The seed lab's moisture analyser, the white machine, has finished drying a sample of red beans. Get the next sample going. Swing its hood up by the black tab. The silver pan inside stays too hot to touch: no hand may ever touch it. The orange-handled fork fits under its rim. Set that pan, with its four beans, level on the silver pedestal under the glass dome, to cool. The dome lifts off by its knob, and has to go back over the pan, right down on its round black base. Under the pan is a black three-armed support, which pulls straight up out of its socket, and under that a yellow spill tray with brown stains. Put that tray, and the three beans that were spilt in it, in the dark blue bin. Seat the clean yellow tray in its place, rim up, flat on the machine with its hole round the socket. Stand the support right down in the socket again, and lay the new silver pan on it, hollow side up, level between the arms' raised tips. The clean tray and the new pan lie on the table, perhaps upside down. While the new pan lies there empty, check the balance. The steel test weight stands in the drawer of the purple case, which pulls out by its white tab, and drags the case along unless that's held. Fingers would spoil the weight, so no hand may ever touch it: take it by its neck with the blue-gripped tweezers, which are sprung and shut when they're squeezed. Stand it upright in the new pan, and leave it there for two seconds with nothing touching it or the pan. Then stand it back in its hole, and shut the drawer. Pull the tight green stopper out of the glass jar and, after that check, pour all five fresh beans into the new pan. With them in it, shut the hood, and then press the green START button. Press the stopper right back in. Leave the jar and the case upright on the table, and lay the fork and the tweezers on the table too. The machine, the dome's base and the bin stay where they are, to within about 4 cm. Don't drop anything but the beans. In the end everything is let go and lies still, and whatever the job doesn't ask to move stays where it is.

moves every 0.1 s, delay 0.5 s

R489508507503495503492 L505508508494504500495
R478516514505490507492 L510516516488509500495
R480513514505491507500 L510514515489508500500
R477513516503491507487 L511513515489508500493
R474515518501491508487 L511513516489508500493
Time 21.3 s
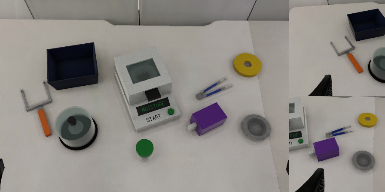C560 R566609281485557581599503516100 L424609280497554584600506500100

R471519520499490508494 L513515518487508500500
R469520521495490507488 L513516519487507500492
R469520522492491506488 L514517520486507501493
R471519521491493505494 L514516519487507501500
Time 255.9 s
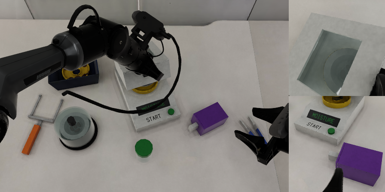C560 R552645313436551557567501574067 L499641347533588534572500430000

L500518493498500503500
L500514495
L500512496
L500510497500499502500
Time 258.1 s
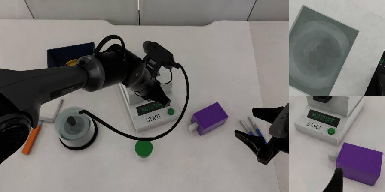C560 R552645313436551557567501574067 L501655338527592529572500431000

L514493486503495483500
L515493495505494485500
L516495505509490485500
L516497510511487485500
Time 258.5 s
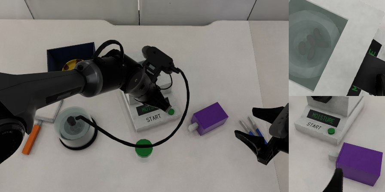C560 R552645313436551557567501574067 L502655332531591527573495432000

L516501513513484488500
L515505514514483491500
L513506514516483496500
L511505514516482499500
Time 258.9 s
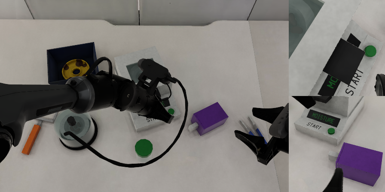C560 R552645313436551557567501574067 L506656327543585531576485437000

L507505513514484502500
L506504512511487503500
L506501511510490503500
L505498509507493502500
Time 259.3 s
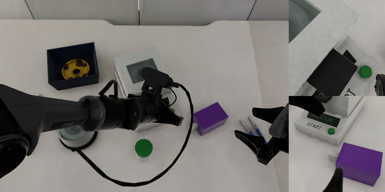C560 R552645313436551557567501574067 L512660330545574550584484449000

L503497508506494501500
L503498507505494502500
L503499506505494502500
L503500505505494502500
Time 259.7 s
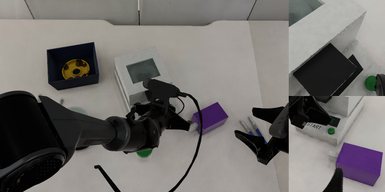C560 R552645313436551557567501574067 L514664332534570563591492460000

L502498505504495501500
L502495505503497500500
L503492505503499499500
L503491505
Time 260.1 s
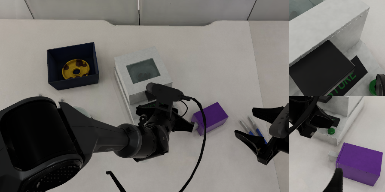C560 R552645313436551557567501574067 L514667333526567569594499466000

L504491505
L504491504
L504492504
L503494503
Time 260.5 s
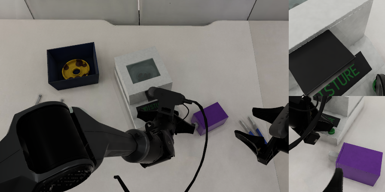C560 R552645313436551557567501574067 L513669333522566572595502470000

L502495502
L501496501
L501497501
L500498501
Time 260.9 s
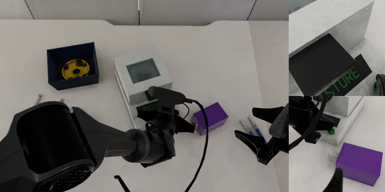C560 R552645313436551557567501574067 L514668334522565572595502470000

hold
hold
hold
hold
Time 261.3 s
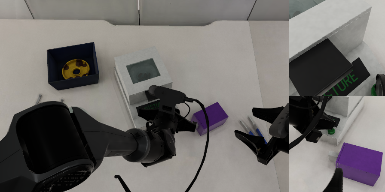C560 R552645313436551557567501574067 L514667334522565573595501470000

L499504500
L499508500
L499508500
L498511499498499500500
L497513499
L498513499
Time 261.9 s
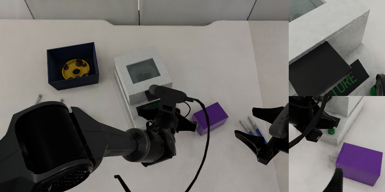C560 R552645313436551557567501574067 L515667334523564573595501469000

L498514498
L498514498
L498513499499499499500
L497511500
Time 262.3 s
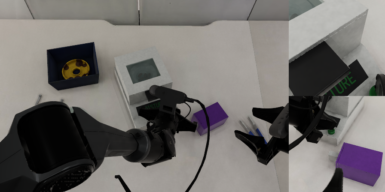C560 R552645313436551557567501574067 L515668334523564573595501469000

L497509499
L496510498
L496510498
L496510498
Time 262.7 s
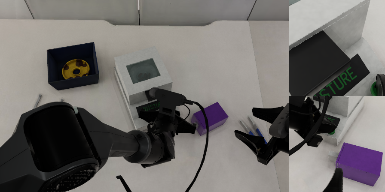C560 R552645313436551557567501574067 L515670334523564573595501469000

L496510498498499501500
L496509498
L496507498
L497506498
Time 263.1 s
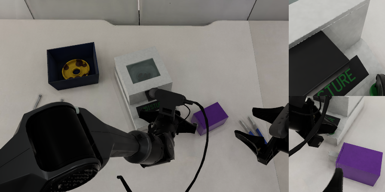C560 R552645313436551557567501574067 L515670334524563573595499469000

L498505498
L498504498
L499504498
L499504498
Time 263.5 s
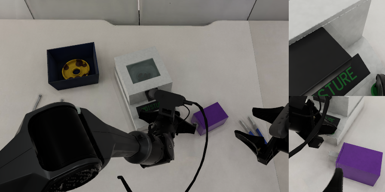C560 R552645313436551557567501574067 L515671334524564573595499470000

L499504498
L499503499
L499503498
L499503498
L499503499
L499486499498503497500
L500468498496506493500
L500453499496508490500
L503441501498509487500
L502440504501507488500
L499445504503506490500
L486455501501505493500
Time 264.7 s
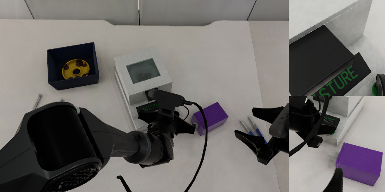C560 R552645313436551557567501574067 L514670334525565572595499469000

L474462498500504495500
L467468497498503497500
L464472497498502498500
L463474497498501498500
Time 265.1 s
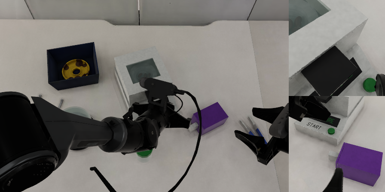C560 R552645313436551557567501574067 L512658332537568563591486461000

L475476500
L475478500501500498516
L471478500500500499516
L465478498499500500511
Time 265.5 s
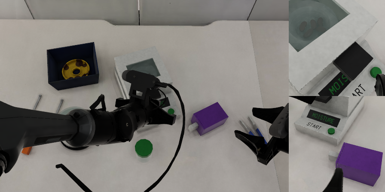C560 R552645313436551557567501574067 L501653329540572556590482459000

L474479501
L474481501502499500513
L469481501502498501513
L463481499501498502507
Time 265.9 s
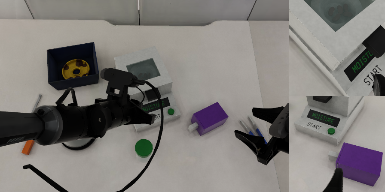C560 R552645313436551557567501574067 L489651326539576551590481461015

L473482501
L473482501501497502513
L468482501501496502512
L461483499500494503506
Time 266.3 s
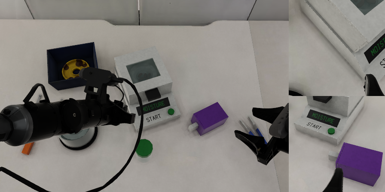C560 R552645313436551557567501574067 L478650324536580548591479465027

L472484501502497502500
L471485501502496503516
L467485501502495504516
L460485500501493505508
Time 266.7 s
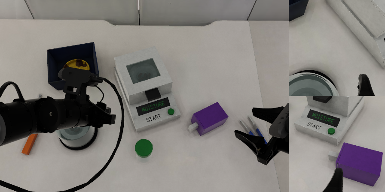C560 R552645313436551557567501574067 L468648322532583545593481468036

L470486502502495504500
L470487502501494505506
L465487502500493506506
L461487501499492507500
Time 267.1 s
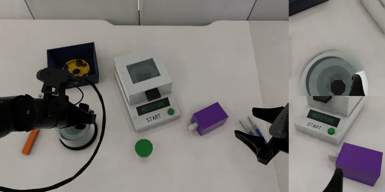C560 R552645313436551557567501574067 L457648319526587542595483475050

L471486504501495505500
L475487507501495505500
L477488509501496505500
L478488509501496505500
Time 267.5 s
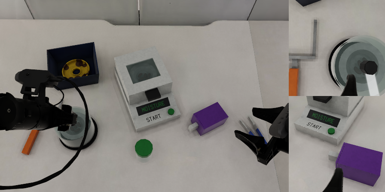C560 R552645313436551557567501574067 L445647317518591538598488483058

L480490509501497505500
L484491510502497504500
L487491511503498504500
L489490511503498503500
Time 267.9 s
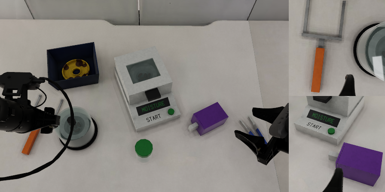C560 R552645313436551557567501574067 L434648314508595530599494492059

L489490511503498503500
L490490511503498503500
L490491511503499503500
L492490512504499502500
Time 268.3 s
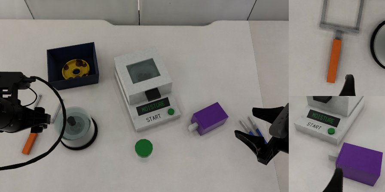C560 R552645313436551557567501574067 L429649313504597526600497496059

L494490513505500502500
L497489513506501502500
L498488513506501501500
L498488513506501501500
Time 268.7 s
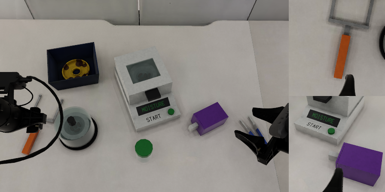C560 R552645313436551557567501574067 L425649312501598522600499499059

L498488513506501501500
L499490511506501501500
L499493507504501501500
L499495505503500501500
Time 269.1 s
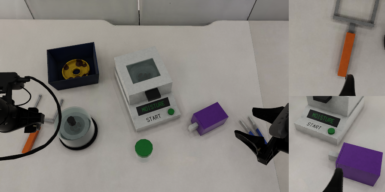C560 R552645313436551557567501574067 L424650312500598520600500500059

L500497504
L500498503
hold
hold
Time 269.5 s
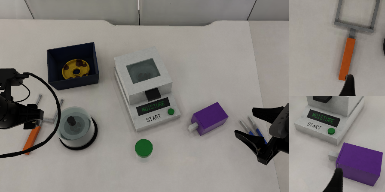C560 R552645313436551557567501574067 L424648314500597523600501500059

hold
hold
hold
hold
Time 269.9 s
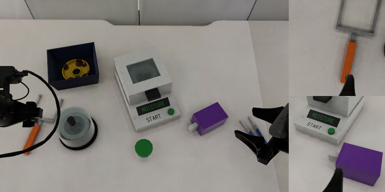C560 R552645313436551557567501574067 L423647315499597525600501499059

hold
hold
hold
hold
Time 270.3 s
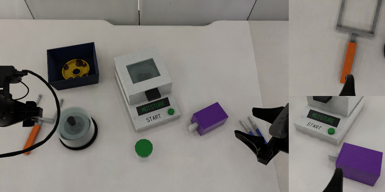C560 R552645313436551557567501574067 L423647315499597525600501500059

hold
hold
hold
hold
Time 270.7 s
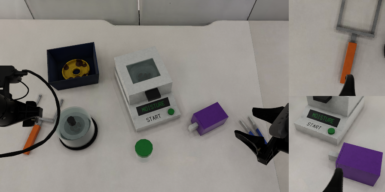C560 R552645313436551557567501574067 L423647315499597525600501500059

done
